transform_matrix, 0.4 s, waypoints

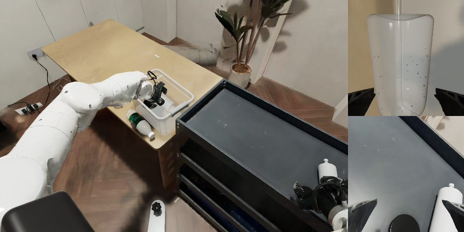R 585 -185 190, 66 44 -62, 72 -61 33, 74. L 597 523 43, 54 14 -83, -84 5 -54, 66. Camera 113 -67 816, 45 46 -77, 70 -71 -1
right matrix: 0.231 0.719 0.655 0.585 0.659 -0.611 0.439 -0.185 0.716 0.331 -0.615 0.190; gripper: 0.074
left matrix: 0.031 -0.842 0.539 0.597 -0.989 0.054 0.140 0.523 -0.147 -0.537 -0.831 0.043; gripper: 0.066

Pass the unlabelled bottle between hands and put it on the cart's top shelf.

right matrix: 0.232 0.720 0.654 0.585 0.659 -0.611 0.438 -0.185 0.715 0.329 -0.616 0.190; gripper: 0.075
left matrix: 0.025 -0.865 0.501 0.595 -0.988 0.056 0.145 0.519 -0.154 -0.498 -0.853 0.034; gripper: 0.064
